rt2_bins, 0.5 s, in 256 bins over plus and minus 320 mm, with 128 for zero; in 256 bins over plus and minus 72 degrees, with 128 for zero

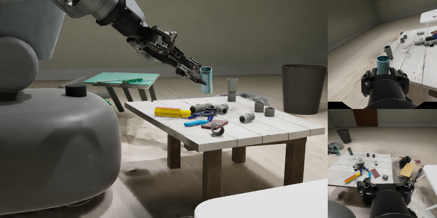R 295 -337 389, 78 22 -59, 25 -97 -3, 97. L 577 212 278, 65 -59 -47, -75 -58 -31, 44. Camera 46 -1171 459, 25 95 -19, 97 -26 0

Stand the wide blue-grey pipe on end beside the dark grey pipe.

0 128 128 128 128 128 128 0 148 112 125 99 142 144 157
